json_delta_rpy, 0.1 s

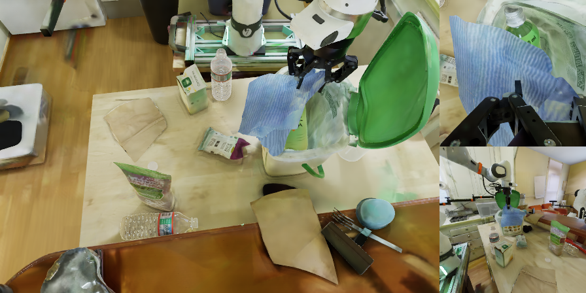R 508 102 273, -1 -1 -100, 21 98 -1, 45. Camera 923 -102 779, -46 0 -89, 1 100 -1

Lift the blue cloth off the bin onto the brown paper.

{"arm": {"position": {"x": -0.1, "y": -0.4, "z": 0.3}, "grip": 0.05}}
